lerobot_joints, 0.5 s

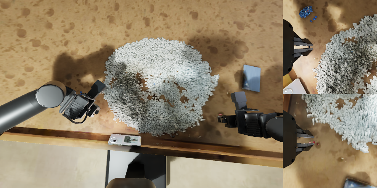R joints -51 -92 80 -110 -104 53 -21, 274 -454 34, 9 0 -100, 12 -99 1, 22. L joints -54 57 -77 -111 122 66 57, 310 208 38, 5 -3 -100, -56 -83 -1, 9. Camera 252 -27 762, 19 0 -98, 3 -100 1
{"right_j1.pos": -50.8, "right_j2.pos": -91.7, "right_j3.pos": 80.5, "right_j4.pos": -110.1, "right_j5.pos": -103.8, "right_j6.pos": 52.6, "right_j7.pos": -21.3, "right_grip.pos": 20, "left_j1.pos": -54.2, "left_j2.pos": 56.7, "left_j3.pos": -77.3, "left_j4.pos": -111.5, "left_j5.pos": 121.7, "left_j6.pos": 66.2, "left_j7.pos": 57.2, "left_grip.pos": 8}

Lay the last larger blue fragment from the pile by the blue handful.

{"right_j1.pos": -57.1, "right_j2.pos": -72.0, "right_j3.pos": 77.6, "right_j4.pos": -106.7, "right_j5.pos": -115.7, "right_j6.pos": 62.3, "right_j7.pos": -40.5, "right_grip.pos": 28, "left_j1.pos": -50.4, "left_j2.pos": 66.0, "left_j3.pos": -70.4, "left_j4.pos": -102.7, "left_j5.pos": 113.9, "left_j6.pos": 62.3, "left_j7.pos": 43.6, "left_grip.pos": 0}
